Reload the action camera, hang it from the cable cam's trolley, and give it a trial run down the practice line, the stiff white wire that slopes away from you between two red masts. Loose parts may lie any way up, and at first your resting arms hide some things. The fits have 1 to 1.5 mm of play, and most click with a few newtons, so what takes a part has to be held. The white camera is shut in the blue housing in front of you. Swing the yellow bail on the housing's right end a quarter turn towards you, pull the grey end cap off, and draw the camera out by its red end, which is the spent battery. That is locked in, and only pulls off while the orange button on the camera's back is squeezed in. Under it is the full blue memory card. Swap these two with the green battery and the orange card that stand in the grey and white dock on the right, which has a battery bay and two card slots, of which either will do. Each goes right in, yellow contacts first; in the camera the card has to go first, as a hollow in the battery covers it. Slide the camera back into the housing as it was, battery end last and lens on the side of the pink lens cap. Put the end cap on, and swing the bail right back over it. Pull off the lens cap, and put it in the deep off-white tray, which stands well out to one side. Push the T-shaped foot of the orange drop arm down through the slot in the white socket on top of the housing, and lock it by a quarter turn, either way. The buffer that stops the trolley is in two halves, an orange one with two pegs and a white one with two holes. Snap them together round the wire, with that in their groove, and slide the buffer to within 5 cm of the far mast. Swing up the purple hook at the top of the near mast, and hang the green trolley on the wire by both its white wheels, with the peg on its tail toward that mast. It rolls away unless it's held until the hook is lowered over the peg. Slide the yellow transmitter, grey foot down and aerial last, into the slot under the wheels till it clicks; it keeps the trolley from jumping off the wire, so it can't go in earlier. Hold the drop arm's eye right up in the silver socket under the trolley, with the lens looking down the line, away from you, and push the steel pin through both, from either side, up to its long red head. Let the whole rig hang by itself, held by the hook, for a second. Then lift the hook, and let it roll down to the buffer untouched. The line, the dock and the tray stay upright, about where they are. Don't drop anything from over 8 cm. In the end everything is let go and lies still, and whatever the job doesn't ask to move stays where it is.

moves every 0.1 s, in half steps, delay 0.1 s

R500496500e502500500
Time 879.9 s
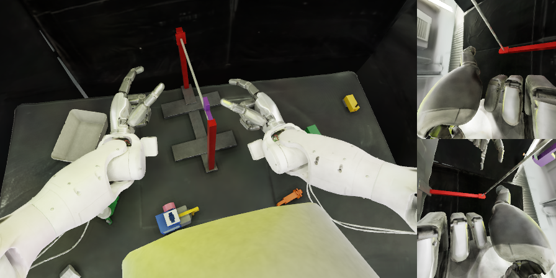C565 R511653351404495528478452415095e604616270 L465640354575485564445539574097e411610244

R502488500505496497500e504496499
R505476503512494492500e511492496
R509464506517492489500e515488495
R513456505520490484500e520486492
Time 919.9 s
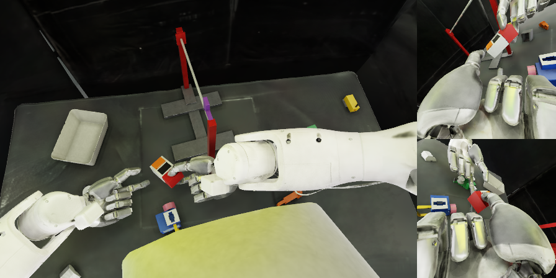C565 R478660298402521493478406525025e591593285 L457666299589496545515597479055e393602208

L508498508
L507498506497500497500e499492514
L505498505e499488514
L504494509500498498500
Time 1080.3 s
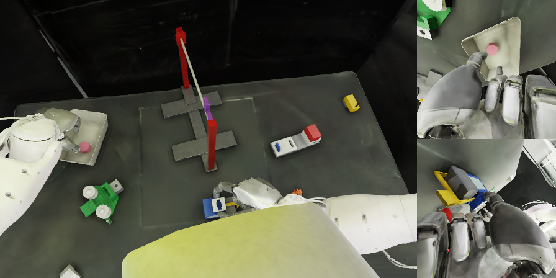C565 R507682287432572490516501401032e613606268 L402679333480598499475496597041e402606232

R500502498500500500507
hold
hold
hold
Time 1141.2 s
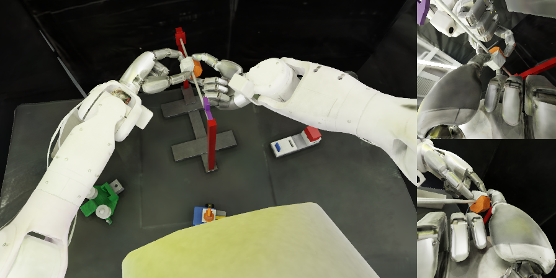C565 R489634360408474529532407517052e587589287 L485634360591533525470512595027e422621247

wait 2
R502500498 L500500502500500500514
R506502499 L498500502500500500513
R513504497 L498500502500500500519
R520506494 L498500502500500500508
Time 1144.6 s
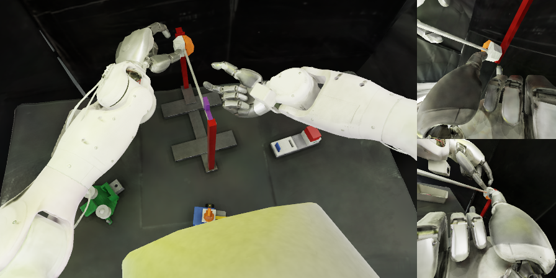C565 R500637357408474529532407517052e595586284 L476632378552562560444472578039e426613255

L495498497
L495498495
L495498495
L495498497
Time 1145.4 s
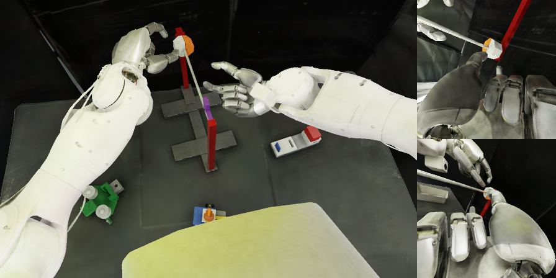C565 R500637357408474529532407517052e594586284 L474630376552562560444471578039e424613254

L495498495
L496500499
hold
hold
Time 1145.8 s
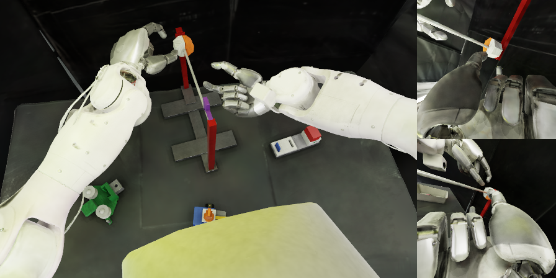C565 R500637357408474529532407517052e594586284 L474630375552562560444472578039e422612253

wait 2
L507496485496508499500e489494495
L528488447491532496500e464482480
L550478392484558490500e437468462
L557468343477574485500e424458446
L552460313474576478500e425456439
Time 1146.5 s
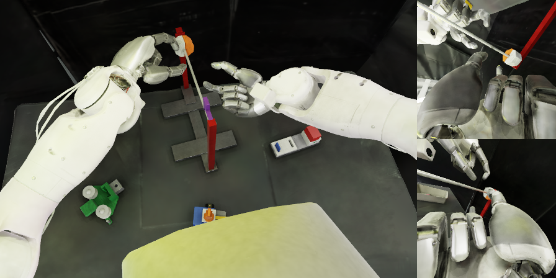C565 R500637357408474529532407517052e594586284 L483627358570563534470483594039e414608248

L535456321477566476500e439462442
L516468381485542484500e464474459
L502486455495514495500e485490484
L499498494
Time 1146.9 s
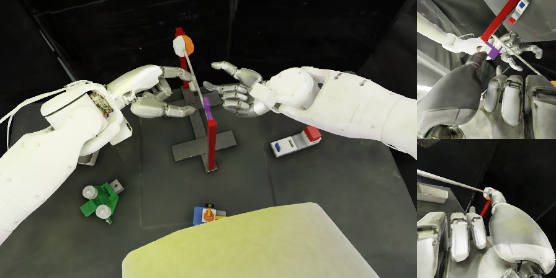C565 R500637357408474529532407517052e594586284 L490619328584554494508498600039e403601238

hold
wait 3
L509508498500500500495
L519514496500500500495
L515508497
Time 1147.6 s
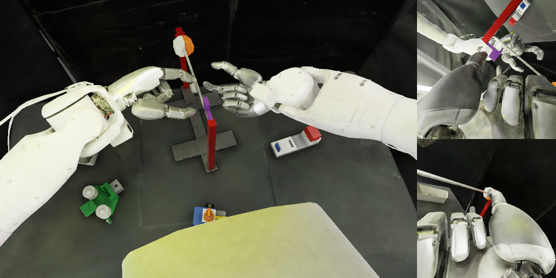C565 R500637357408474529532407517052e594586284 L491620328584554494508498600038e403602238

L515508499
L521512498
L515510497
L506502493
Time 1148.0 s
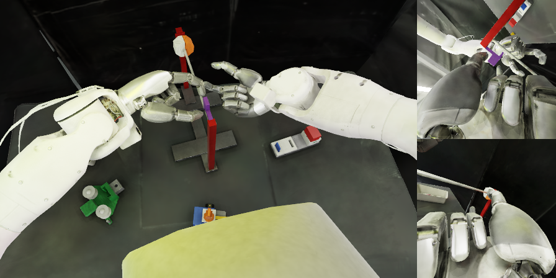C565 R500637357408474529532407517052e594586284 L494622327584554494508498600037e404603239

L503500488
L502492490508500502500
L502486492518500504500
L502484490521502505500
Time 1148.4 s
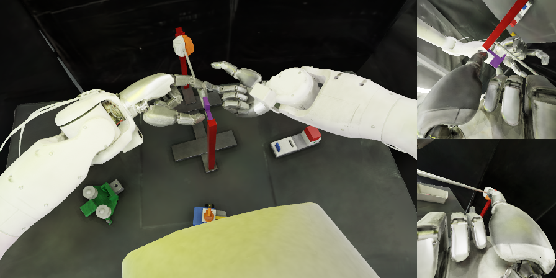C565 R500637357408474529532407517052e594586284 L495622325583555497508494599037e404603238

L502484490521502507500
L503484488519500506500
L505486487520500504500
L503488486521500507500
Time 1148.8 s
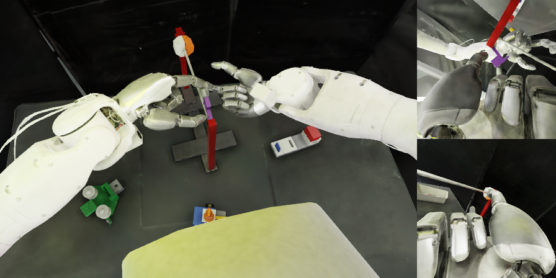C565 R500637357408474529532407517052e594586284 L496618323581559505509479597037e402602235

L503490484521500507500
L503494486518500504500
L503496488514500503500
L502496490509500504500
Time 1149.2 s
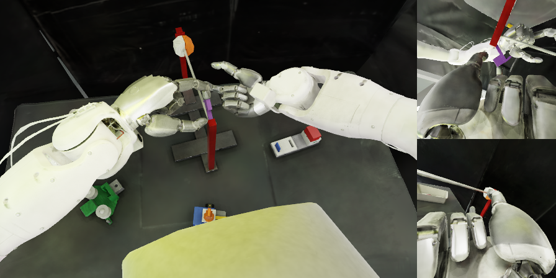C565 R500637357408474529532407517052e594586284 L496616321579560514510466593037e401601233

L502498492507500504500
L502496490513500505500
L503490488520500504500
L502496490512500503500
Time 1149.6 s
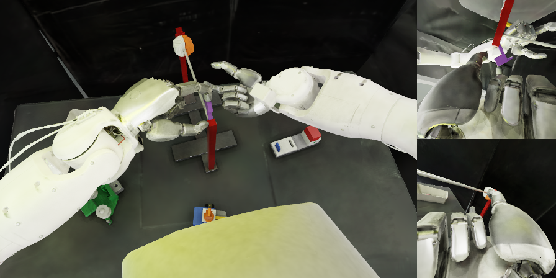C565 R500637357408474529532407517052e594586284 L497615319577561519511457590037e400601232

L501504494
L501506496
L500504498
L500504498
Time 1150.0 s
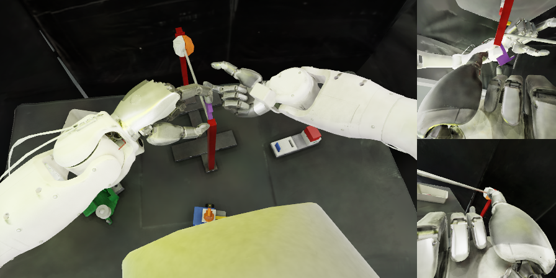C565 R500637357408474529532407517052e594586284 L497615318576561522511454588037e399601231

L500504498
L500504498
L500504498
L500500502
L499496504
L500496502
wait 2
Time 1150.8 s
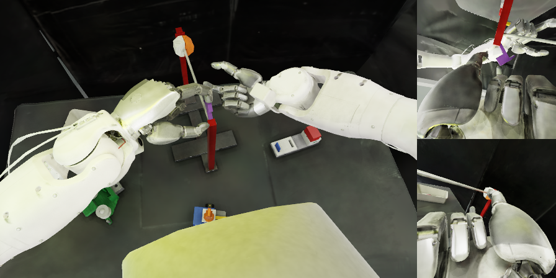C565 R500637357408474529532407517052e594586284 L497615318576561521512455589037e399601231

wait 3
L492492500500500500516
L482482498500500500516
L478478497500500500524
L478480497500500500518
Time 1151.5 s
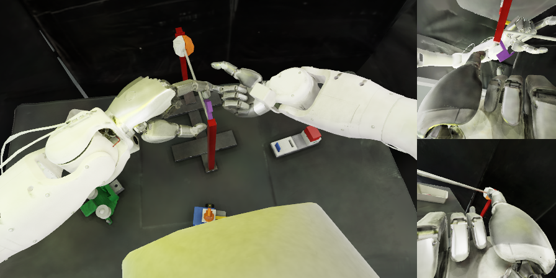C565 R500637357408474529532407517052e594586284 L495612318576561521512455589053e398599230

L488488499500500500509
L496496499
hold
hold
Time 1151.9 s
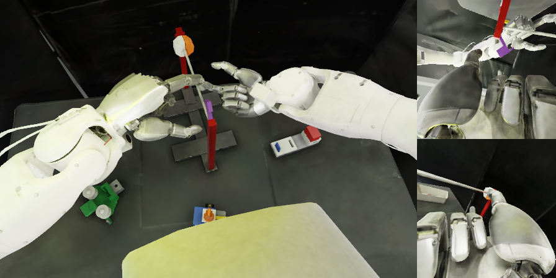C565 R500637357408474529532407517052e594586284 L493610317576561521512455589065e397599227

L475534511492490500500e496504489
L406626526473460500500e485512456
L318736515452426502500e475514419
L371664498467450503500e484508443
L342686453461444510500e486498435
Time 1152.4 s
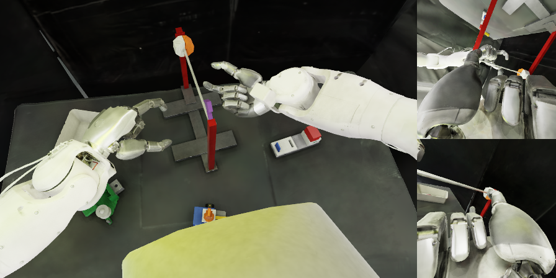C565 R500637357408474529532407517052e594586284 L471639321568567531482474595065e394600218

L266756393447418517500e483488410
L340672409464446515500e489488440
L372618402472460514500e493484456
L380602404474462515500e495484460
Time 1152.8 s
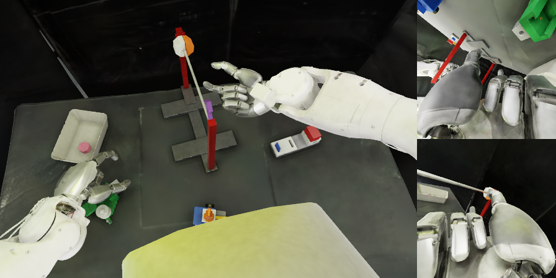C565 R500637357408474529532407517052e594586284 L435677304546582535445496583065e392599206

L433558440484480509500e496490479
L488510489
hold
hold
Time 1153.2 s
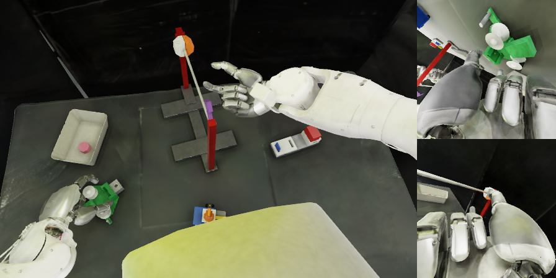C565 R500637357408474529532407517052e594586284 L424687294538587532435500576065e391597202

hold
L503508503
L507514506
L511518506
L509520506
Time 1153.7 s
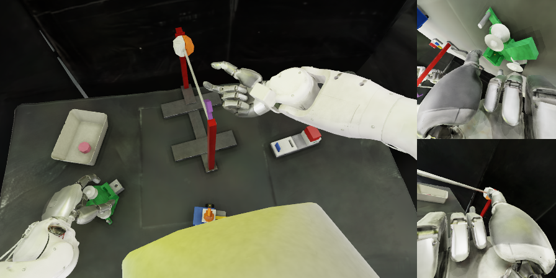C565 R500637357408474529532407517052e594586284 L425689295538587532435500576065e392599203

L509520506
L509520506
L507516506500500500489
L505512503500500500489
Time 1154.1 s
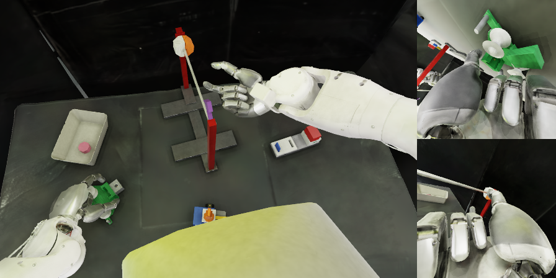C565 R500637357408474529532407517052e594586284 L426693297538587532435500576064e393602205

L502506500500500500460
L500502500500500500460
L500502500500500500460
L500502498500500500460
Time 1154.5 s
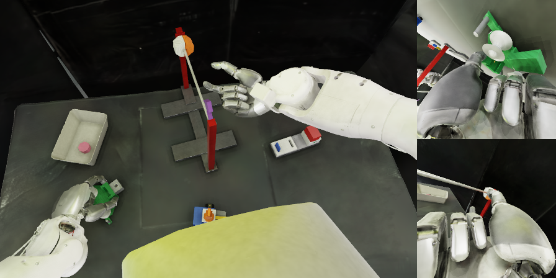C565 R500637357408474529532407517052e594586284 L427694297538587533435500576045e393603206

L498500498500500500460
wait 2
L500498500
L500494500
L500482500
L500472502
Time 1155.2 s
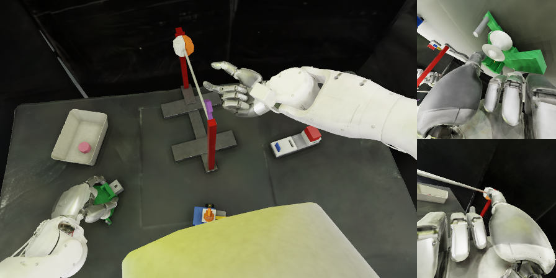C565 R500637357408474529532407517052e594586284 L427693297538587532435500576045e393602205

L498448502
L498428502
L495454503
L496488501
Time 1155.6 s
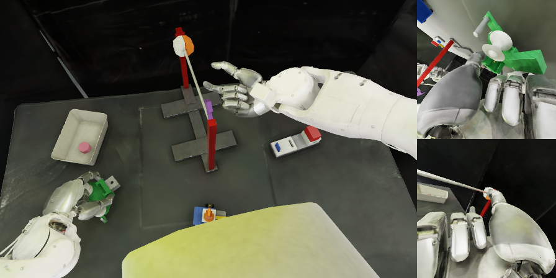C565 R500637357408474529532407517052e595586284 L427683297538587532435500576045e391597202

hold
hold
R504492493506496499500 L500496500497494495490
R507482485511492496500 L500496498494490490490
R511478486513492495500 L502494498494488490490
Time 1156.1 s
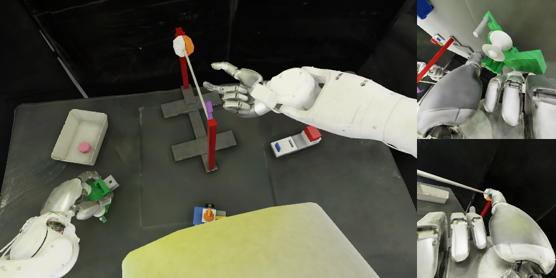C565 R501636355407474526531406515052e595585284 L427682297539586532433503574045e391596201

R511478486515490495500 L500494500494488490490
R508488490509494496500 L500496500495492493490
R508488490509494496500 L500496500495492493490
R511484486513490495500 L500496500494490490490
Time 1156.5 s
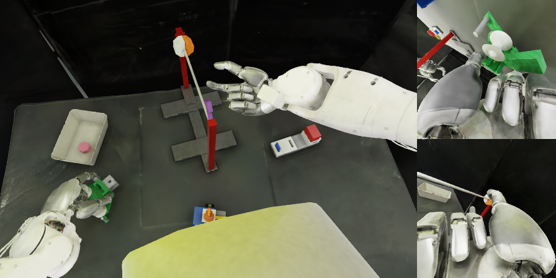C565 R503632353405475519527404508052e598582282 L427682296542585531428511568045e391595201

R512480484514490493500 L500494498494488490490
R512480484514490493500 L502494498494488490490
R512480484515490495500 L502494498494486489490
R512482482515490495500 L502496498494486489490
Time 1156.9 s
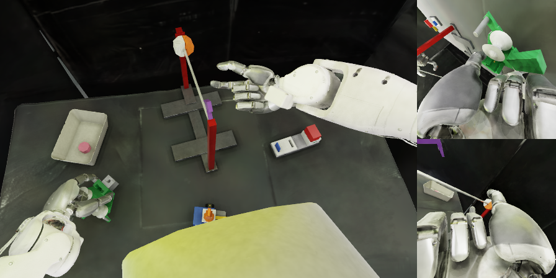C565 R505628349403478509522402500052e601579281 L428681296546583531423520561045e391595201

R512482484514490493500e508472492 L500496498494486489490
R511482486514490493500e506472493 L500496498494488489490
R510480484516490493500 L500496498494488489490
R512482482516490493500 L502496498494488489490
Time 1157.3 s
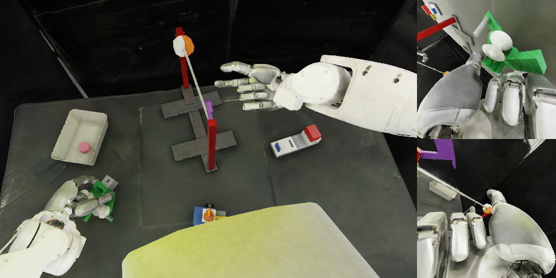C565 R507625346402483499517402491052e603574279 L428680295550580532420529552045e391594200

R514482483516490493500 L502496498494486489490
R512484484513490495500 L502496498494488489490
R512484484513490495500 L502496498494488489490
R512486482514490493500 L502496498494486489490
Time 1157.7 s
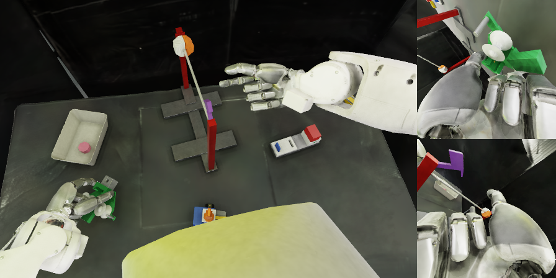C565 R510621342401488490514403481052e606571276 L429680295554577533419539543045e391594200

R514484483516490493500 L502496498495486487490
R512486484513490495500 L502498498496490489490
R510486484513490495500e504480491 L502498498496490489490
R513486480516488493500e505476489 L504496499495486487490
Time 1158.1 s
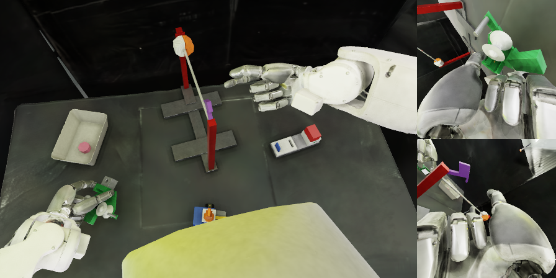C565 R512618338402494481511405472052e608568274 L429679294558573535419548534045e391594200

R513484480518488494500 L504496499495486487490
R509488486513492495500 L502498498494490490490
R510490484513492495500 L502498498494488490490
R513488480516488493500 L504496499495486487490
